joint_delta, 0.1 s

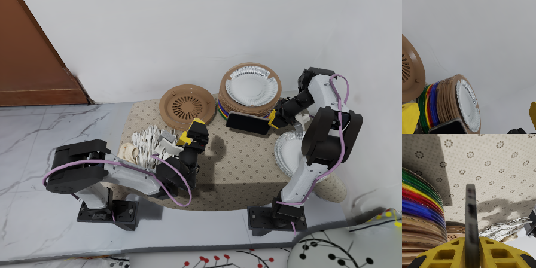R joints -11 108 93 -85 -29 88, 327 -291 471, -6 51 -86, -98 15 16, 11. L joints -81 94 40 76 -79 -46, 214 12 576, 100 -2 7, -7 -39 92, 94. Camera -172 -28 1167, 53 1 -85, 4 -100 1

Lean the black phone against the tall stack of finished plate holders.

R495521518473533490489 L500504501499498499501
